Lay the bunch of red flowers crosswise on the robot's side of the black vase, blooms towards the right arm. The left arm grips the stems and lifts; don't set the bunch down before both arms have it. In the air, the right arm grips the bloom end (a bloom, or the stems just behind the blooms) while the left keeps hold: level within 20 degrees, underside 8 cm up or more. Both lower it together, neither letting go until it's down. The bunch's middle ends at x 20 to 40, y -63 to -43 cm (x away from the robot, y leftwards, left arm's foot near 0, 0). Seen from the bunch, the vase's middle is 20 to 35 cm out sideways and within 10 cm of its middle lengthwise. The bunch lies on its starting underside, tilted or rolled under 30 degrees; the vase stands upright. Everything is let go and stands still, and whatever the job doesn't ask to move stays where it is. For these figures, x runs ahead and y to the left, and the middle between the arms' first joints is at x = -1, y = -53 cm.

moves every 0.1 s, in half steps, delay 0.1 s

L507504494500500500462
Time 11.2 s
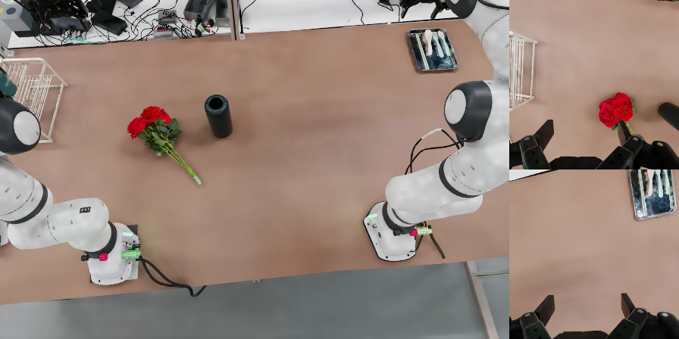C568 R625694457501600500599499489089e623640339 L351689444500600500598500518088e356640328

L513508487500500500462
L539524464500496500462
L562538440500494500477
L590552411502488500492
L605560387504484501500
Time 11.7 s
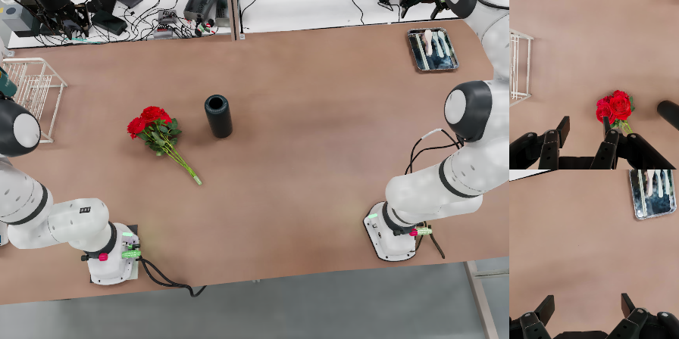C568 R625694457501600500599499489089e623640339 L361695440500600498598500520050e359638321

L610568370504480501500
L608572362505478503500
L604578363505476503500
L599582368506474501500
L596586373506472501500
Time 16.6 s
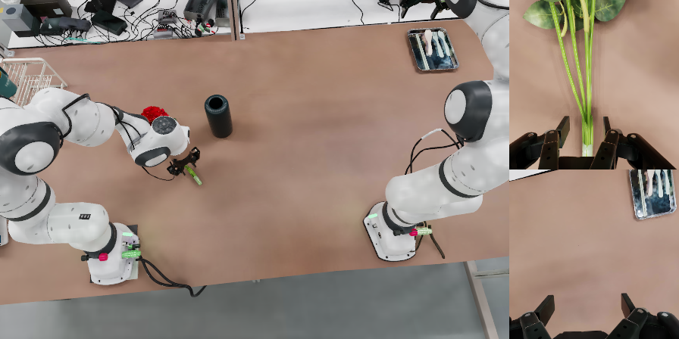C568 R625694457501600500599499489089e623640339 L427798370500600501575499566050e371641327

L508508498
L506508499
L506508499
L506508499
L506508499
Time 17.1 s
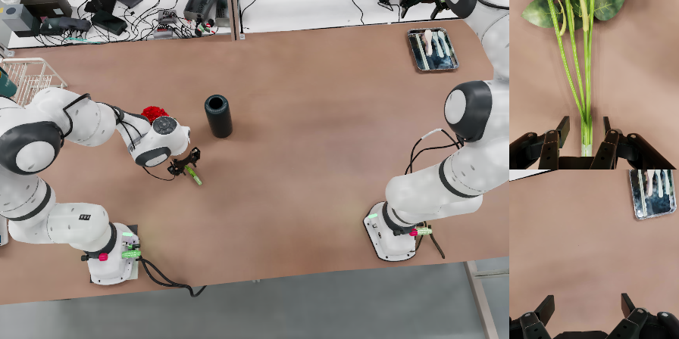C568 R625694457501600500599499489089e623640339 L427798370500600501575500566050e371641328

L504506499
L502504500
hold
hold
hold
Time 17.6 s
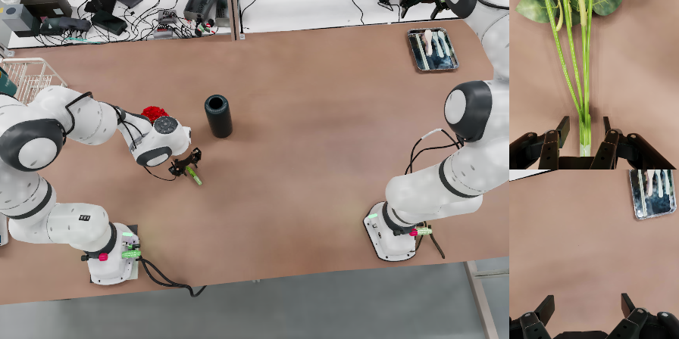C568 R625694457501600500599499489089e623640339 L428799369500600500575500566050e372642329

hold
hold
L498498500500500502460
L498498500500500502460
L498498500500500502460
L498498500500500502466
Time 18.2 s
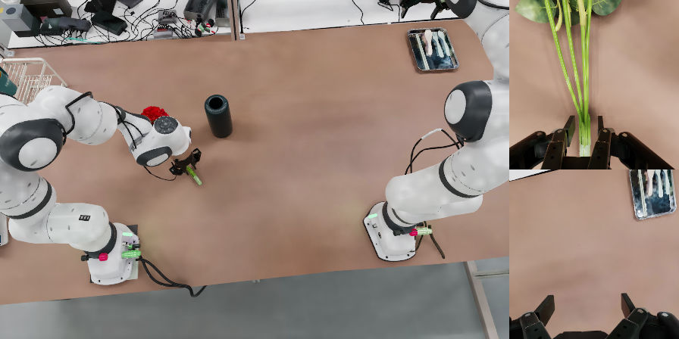C568 R625694457501600500599499489089e623640339 L428799370500600500575500566019e372642329

L498498500500500502480
L498498500500500502489
L498498500500500502489
L498498500500500502489
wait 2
L496498501
hold
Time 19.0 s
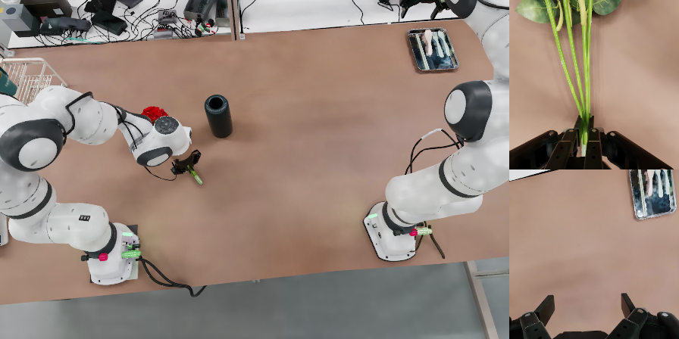C568 R625694457501600500599499489089e623640339 L428799369500600500575500566011e372642329

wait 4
R495500495 L498490500
R488500493 L498484500
R466498475 L498452499
R443496460 L495422495
R415494435499502496500 L488380494
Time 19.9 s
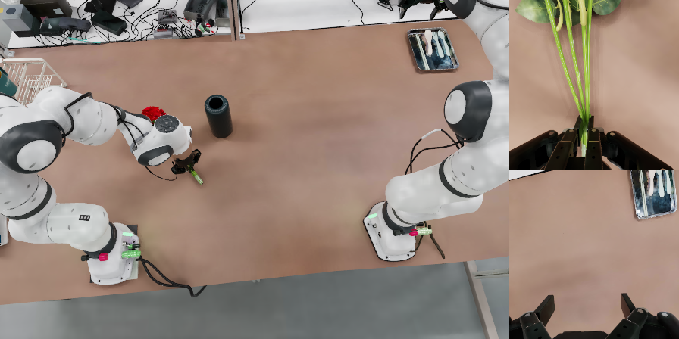C568 R622694457501600499600499490089e622640338 L430796369501600497573501568011e372640321

R394490414501504496500 L475352498507506503490
R382486396501504494500 L467330497509506504490
R381486384502504491500 L466316495512506506490
R384486381502506489500 L474318494513514503490
R389488382501506487500 L483328490510522498490
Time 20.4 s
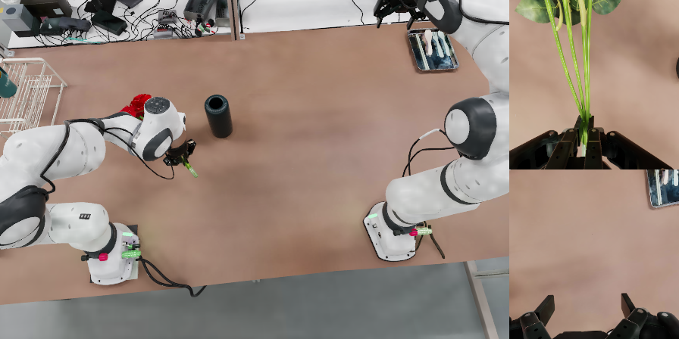C568 R599693443503600499599497490089e619638329 L427768367498600498575503567011e373636289

R393490385501506487500 L491364488505544495490
R395492391501506487500 L495398489501562494490
R398492394501506485500 L502428489498576492490
R398490396501506485500 L503446493497584495490
R396488397501506485500 L501452496497588497490
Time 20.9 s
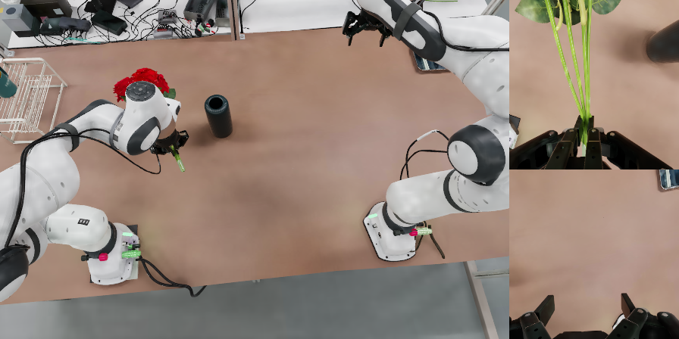C568 R575692425509600497599491488089e617637319 L426746365499600502593500536011e368640267

R397486399501506485500 L501452496497590497490
R397484401503506485500 L501452496498590499490
R396480405503506487500 L501452496500590498490
R395474409503506487500 L503452495500592498490
R393472412501506487500 L504452493500592498490
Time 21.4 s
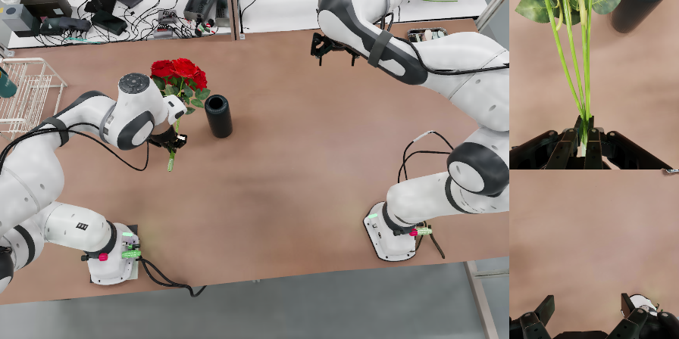C568 R552691406516599497598484486089e614638316 L426737363500600501598501481011e362640266

R390472416501506487500 L508454492500592498490
R384474422500506490500 L513456493500592498490
R381476427498506490500 L525464494500592498490
R379476429498504490500 L534472496500592498490
R378474434498504490500 L546486504500590498490
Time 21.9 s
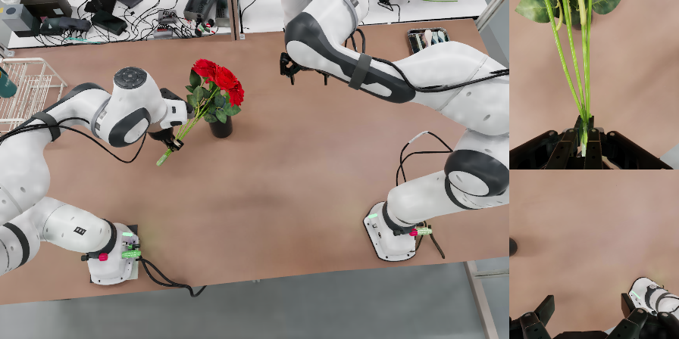C568 R528687385522598497596478483089e608639322 L430728361501600503568502427011e356640267

R376472434498504492500 L551498509498590499490
R383470439499504494500 L557508518496582499490
R391470445 L564516526495576497490
R410472457 L563520533495562497490
R425476468 L561520535495552497490
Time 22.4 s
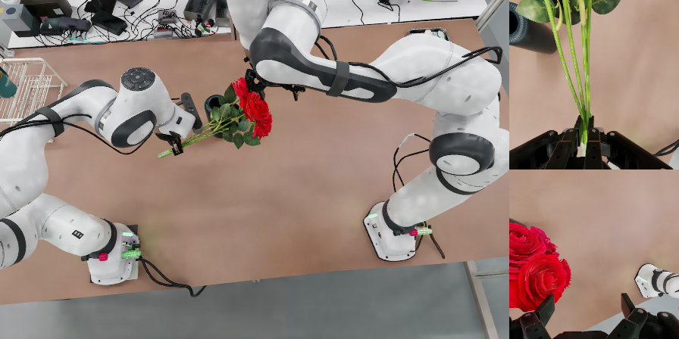C568 R509683372524597497595476483089e599642333 L437727361501600503529503404011e355638272

R448480481 L551518533495536497490
R465484492 L542514529495526497490
R481486498 L531514526495518497490
R490488502 L523512521497514497490
R494488501 L519512518497510497490
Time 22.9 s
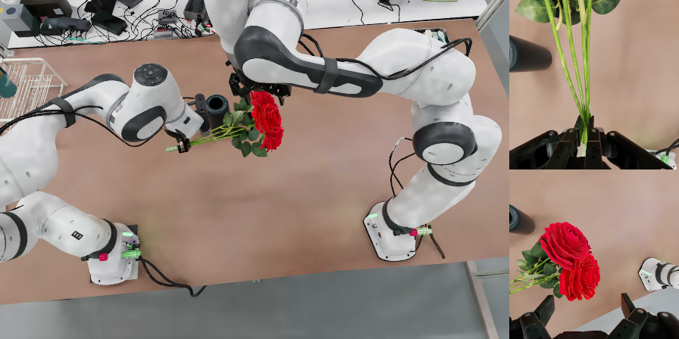C568 R504682370524597495595476483089e593645338 L441728363501600502519502402011e357636278

R496490501 L516512517497510497490
R496492499 L516512517497508497490
R496496501 L516512515497506497490
L513510511
L510506506
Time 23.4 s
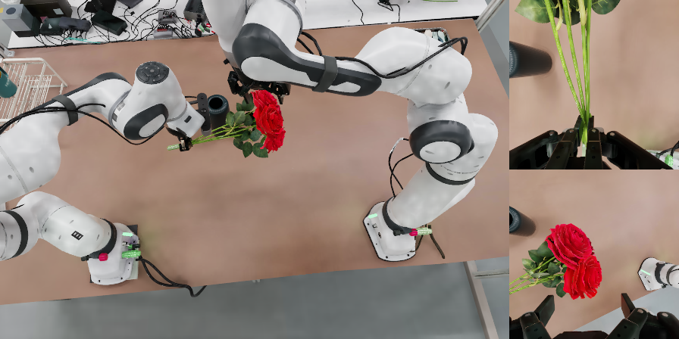C568 R503681370525597496595475482089e592646339 L443729365502600501516501401011e359636280

L504500501
L501496498
L499496496
L497496495
L497498495
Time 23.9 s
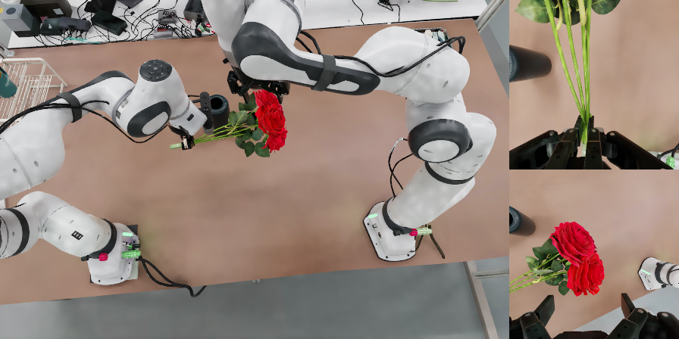C568 R503681370525597496595475482089e591647339 L444729366502600501515500401011e359636281

L497498495
L497498495
L497498495
L497498495
L497498495
L497498495
L497498495
L495500495
L495502495
L495504495
L495504497
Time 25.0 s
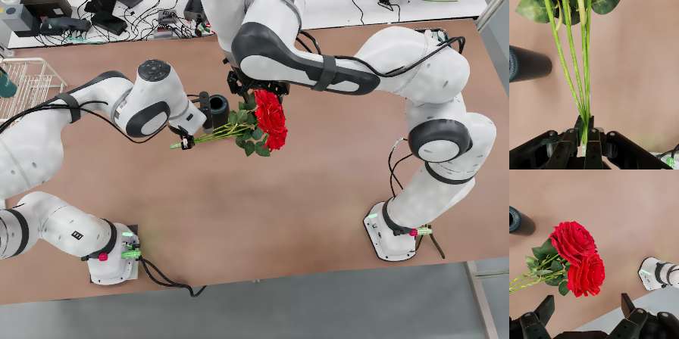C568 R503681370525597496595475482089e591647339 L444729365503600501516500401011e359636281

L498502499
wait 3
R498508500
R496516501
R498544500500498500500
R499570502
R506590501500496502500
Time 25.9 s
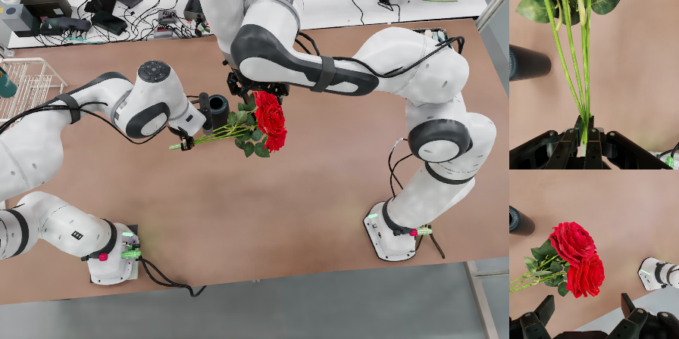C568 R502685370525597496595474482089e592646339 L443729365503600501516500401011e359636280

R518598500
R527592494
R531580493
R527564494497498505500
R523550493497498507500
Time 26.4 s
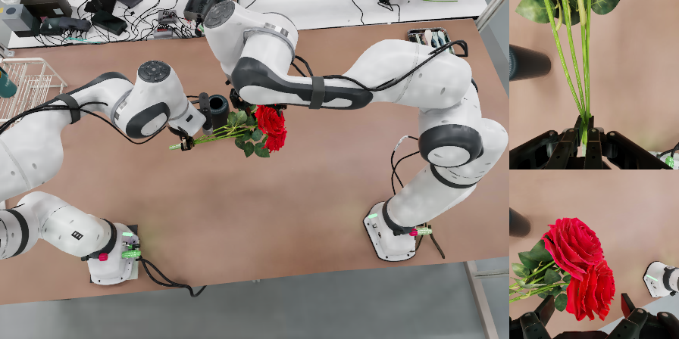C568 R504700371527596498595473483089e597643335 L443729365503600501516500401011e359636280

R517534492496498507500
R511522493496500507500
R507512494494500508500
R501506494494498508500
R499504494494498508500
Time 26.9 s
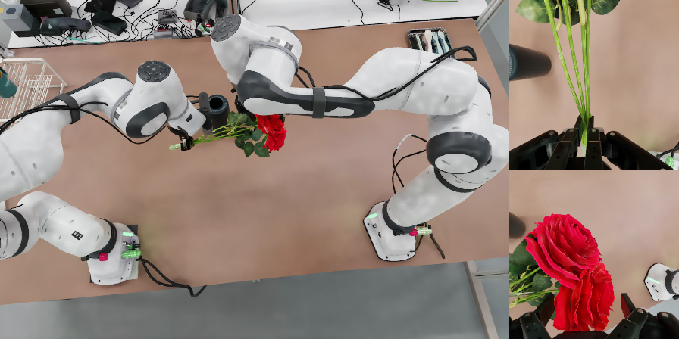C568 R507704371527596499595473482089e599642332 L443729365503600501516500401011e359636280

R499504494494498508500
R499504494494498508500
R501504496495498505500
hold
hold
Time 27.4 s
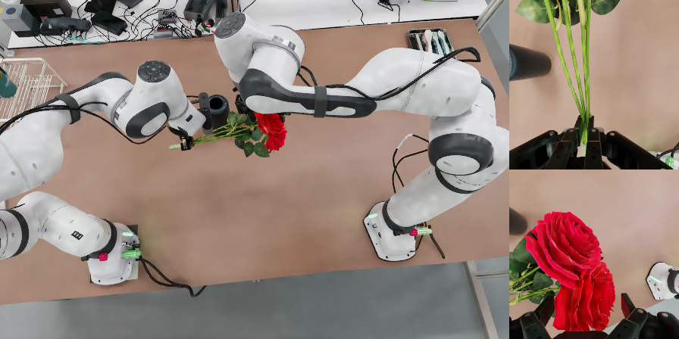C568 R507705370524597497596475483089e600641331 L443729365503600501516500401011e359636280

hold
hold
hold
hold
hold
R498500500498500500460
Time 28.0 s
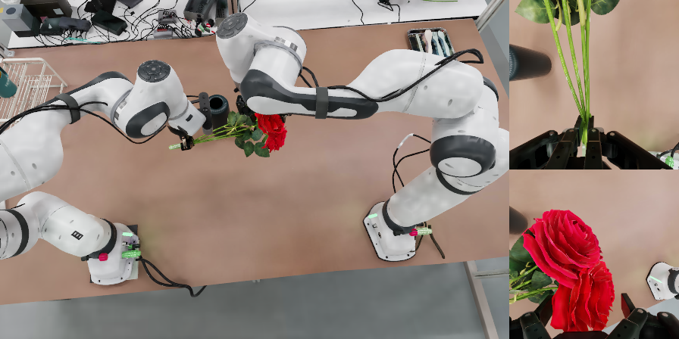C568 R507705370524597497596476484088e601641330 L443729365503600501516500401011e359636280

R498500500498500500460
R498500500498500500460
R498500500500500500460
R498500500500500500460
R498500500500500500460
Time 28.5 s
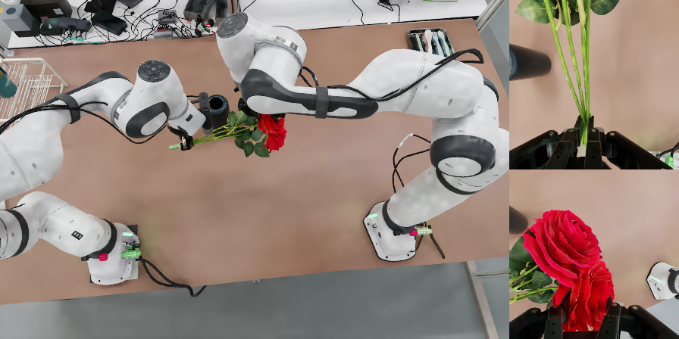C568 R507705370524597497596476484045e601641330 L443729365502600501516500401011e359636280

R498498500500500500460
R498498500500500500460
R498498500500500500460
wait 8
R496498499
R496498501
R496498501
R496498501
R496498501
R496500501
R496500501
R496500501
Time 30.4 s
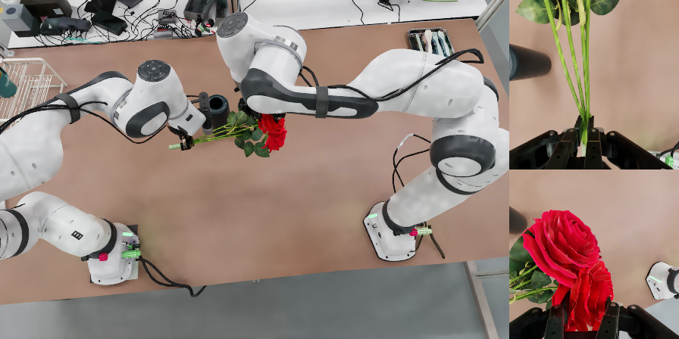C568 R507705370524597497596475484045e601641330 L443729365502600501516500401011e359636281

R496500501
R496500501
R496500501
R496500501
R496500501
R494500501
R494500501
R494500501
R496508501 L500510500
R496516499 L500518500
R496544499 L500548498
R498574499 L501576498
R498608499 L501610496
R500632498 L504632493
R503642497 L506644492
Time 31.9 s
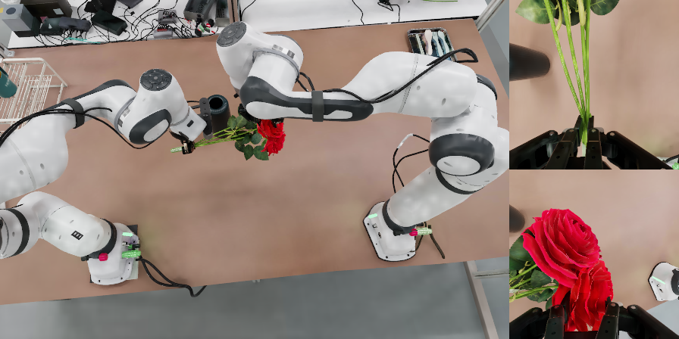C568 R506716370525597496596475484045e600641331 L442740365503600502515502401011e361635283

R506646499 L509648494
R508644500504502499490 L511644493498498499490
R507640504 L511640495
R505634505 L507634496
R505630505 L506628499
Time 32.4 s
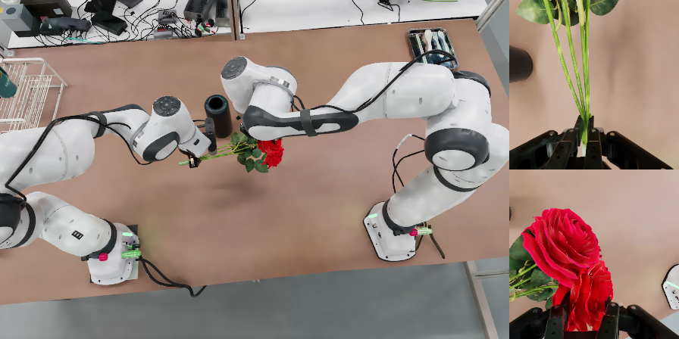C568 R507743369526596495595474485045e598643335 L443769365505600501515501401011e369635297

R505622503 L506620499
R507616503 L508614498
R507604503 L509604496
R509596502504502499490 L509598496
R509584502 L509586496
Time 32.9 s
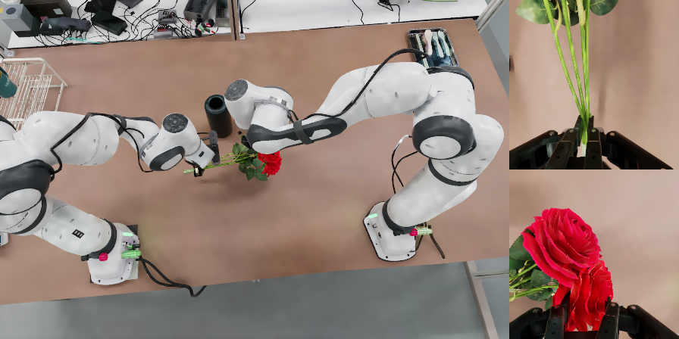C568 R507761369526596495595474485044e594646342 L443786365504600502515501401011e376637311

R507576503 L509576496
R507564504 L508564498
R509554504506502501490 L508554498
R510542506506502501490 L510542500
R512534506506502501490 L512534499
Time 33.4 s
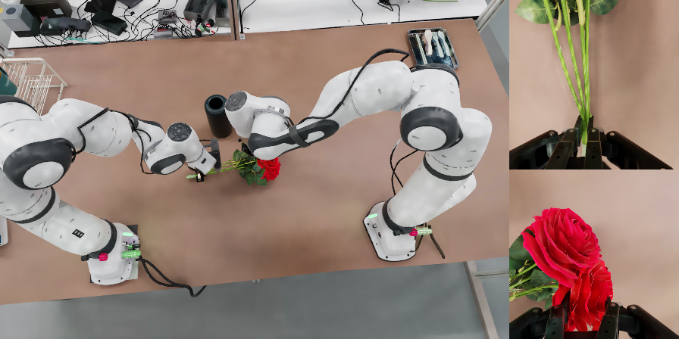C568 R506772369526596494595473485044e591649347 L442798364504600501515500401011e380641322

R512524506506502501490 L512524499
R513518505508502500490 L512516499
R511512504508502500490 L512512499
R511510504508502500490 L512508499
R511510504506502501490 L512508499
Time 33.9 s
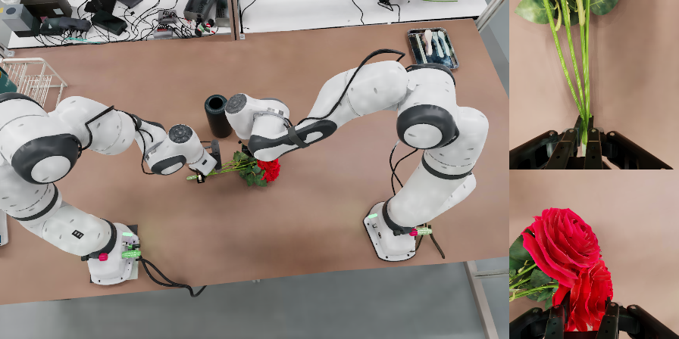C568 R506773369527596494595473485044e590650348 L442799364504600501515500401011e382642325

R511510504506502501490 L512508499
R511510504506502501490 L512508499
R511510504506502501490 L512508499
R511510504506502501490 L512508499
R511510504506502501490 L512508499
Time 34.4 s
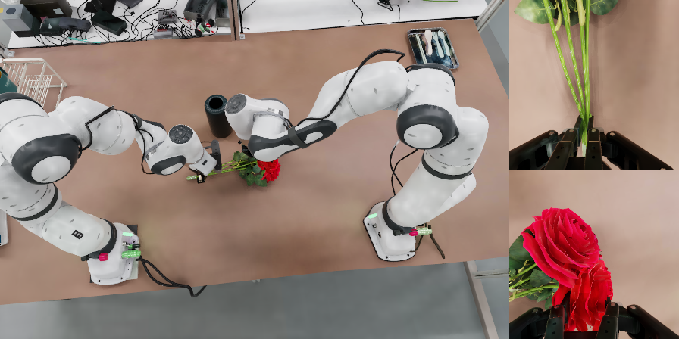C568 R506774369527596494595473485044e590650348 L442799364504600501515500401011e382642325

R506504501504500501540 L506504499500500500539
R500500500500500500540 L500500500500500500539
R500500500500500500540 L500500500500500500539
R508502500500500498537 L495502497499500502529
R520508499499500494524 L490504492499500502517
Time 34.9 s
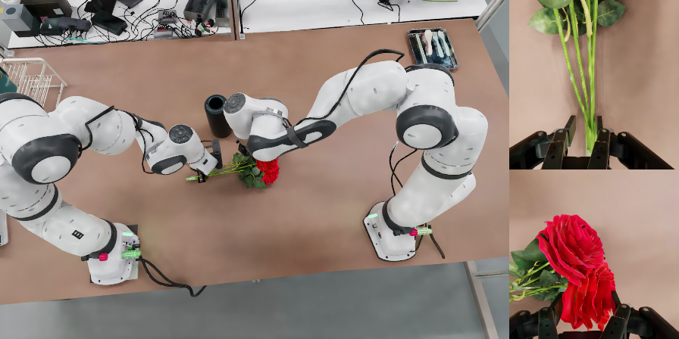C568 R502772369524597495596476486082e590650348 L444798365505600502515501401047e382642325

R528512498499500494512 L488506493499500502505
R530506497498500492500 L486500491
R531500499498500492500 L486494491
R525476500499500494500 L484470491
R519454502501500494500 L480446492
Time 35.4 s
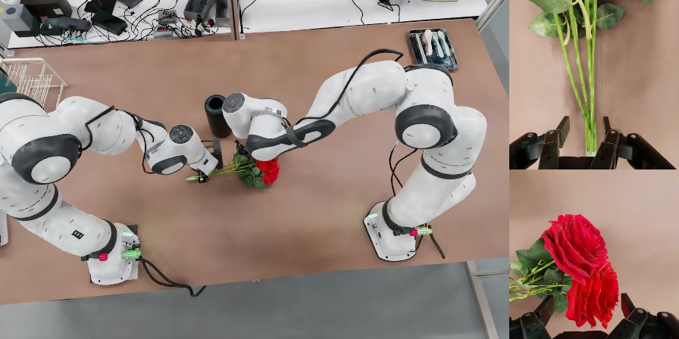C568 R502772369524597495596476486088e590650348 L445798365506600502515501401050e381641322

R515420503498500492500 L468408495
R515392503498500492500 L454376496500502508500
R523372503499500494500 L435358494502502508500
R534364505 L424352491504502507500
R550378503 L414374485506502507500
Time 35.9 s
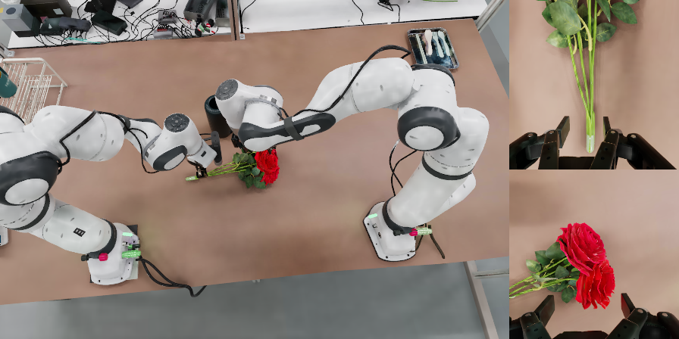C568 R498756371524597494596475485088e591649345 L444781365507600499516498401050e375637309

R562398502 L407398478506502507500
R564432500499500494500 L417436476
R561458498499500494500 L429462477
R552478494499500494500 L450482479
R547490491499500494500 L463494480
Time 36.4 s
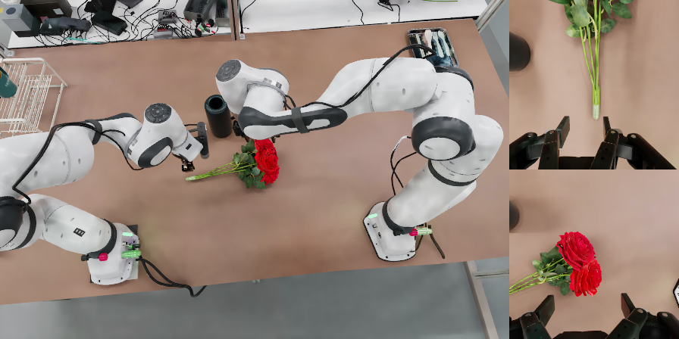C568 R502743373524597496596476485088e595645340 L435767365505600504515503401050e366635290

R545496490497500495500 L471498480
R545496490497500495500 L475498481
R545496490499500494500 L475496481
R545496490499502494500 L475496481
R539496493 L478494485
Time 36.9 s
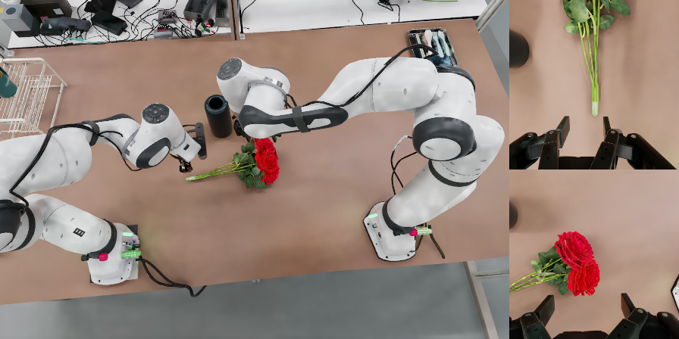C568 R504743373525597494595474486088e596644338 L433768363504600501515501401050e365635287

R532494495 L483494490
R519494496 L490494494
R507496496 L495496497
hold
R494502501
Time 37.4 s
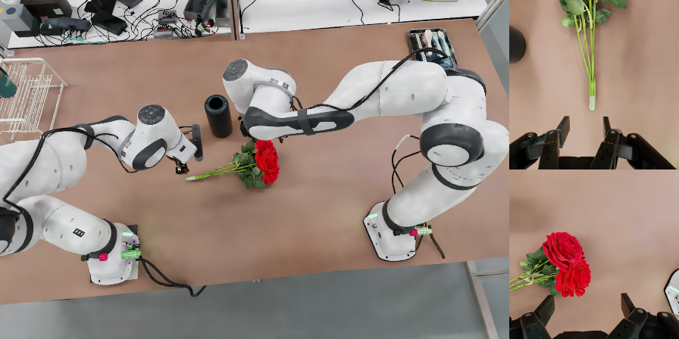C568 R508742372527596495595473485088e598643336 L431766362504600502515502401050e364635285

R492504502 L502502501
R493504504 L502504501
R492504502 L502504501
R492504502 L502504501
R492504502 L502504501
R492504502 L502504501
R492504502 L502504501
R492504502 L502504501
R492504502 L502504501
R492502502 L502504501
R494500501 L502504501
R494498501 L502502501
